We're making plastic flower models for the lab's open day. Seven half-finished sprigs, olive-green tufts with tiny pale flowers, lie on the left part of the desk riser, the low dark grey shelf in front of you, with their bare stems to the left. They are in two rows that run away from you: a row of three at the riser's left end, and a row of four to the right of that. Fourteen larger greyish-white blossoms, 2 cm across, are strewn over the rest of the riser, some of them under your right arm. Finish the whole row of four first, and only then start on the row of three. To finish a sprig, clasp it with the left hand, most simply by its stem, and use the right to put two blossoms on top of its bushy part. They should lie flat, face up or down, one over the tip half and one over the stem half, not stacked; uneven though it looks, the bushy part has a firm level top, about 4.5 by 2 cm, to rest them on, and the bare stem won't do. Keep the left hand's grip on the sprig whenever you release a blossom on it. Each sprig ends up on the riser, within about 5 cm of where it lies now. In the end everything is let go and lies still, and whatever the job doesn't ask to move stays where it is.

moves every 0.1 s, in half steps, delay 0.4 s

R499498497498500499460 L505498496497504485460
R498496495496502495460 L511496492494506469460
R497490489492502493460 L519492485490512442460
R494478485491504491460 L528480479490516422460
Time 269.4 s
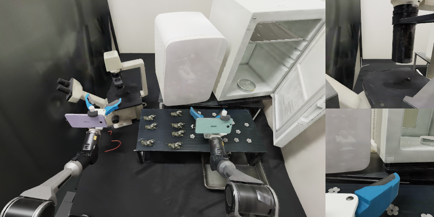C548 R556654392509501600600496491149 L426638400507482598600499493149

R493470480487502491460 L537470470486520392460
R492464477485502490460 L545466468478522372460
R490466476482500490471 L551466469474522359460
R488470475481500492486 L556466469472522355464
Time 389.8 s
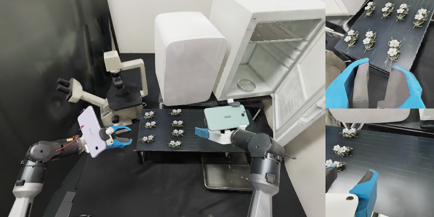C548 R542643349479568571597508522059 L463647344567553552546525415029

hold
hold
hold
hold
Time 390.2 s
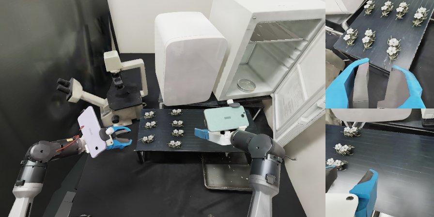C548 R542643348478568570597509522059 L463647344567554551546524414029

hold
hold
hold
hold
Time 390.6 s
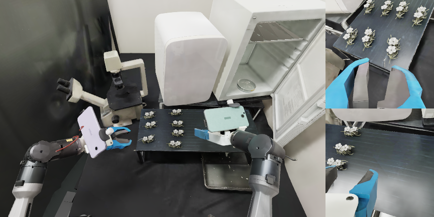C548 R542643348478568570597509522059 L463647344567554551546524415029

hold
hold
hold
hold
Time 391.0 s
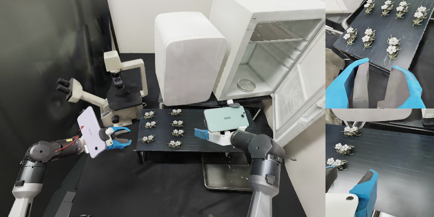C548 R542643348478568570597509522059 L462647344567554551546524415029

hold
hold
hold
hold
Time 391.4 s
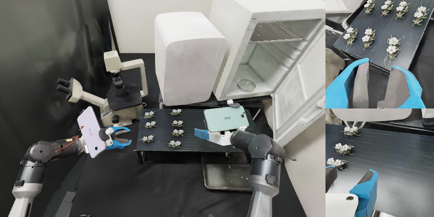C548 R542643348478568570597509522059 L462647344567554551546524415029

done
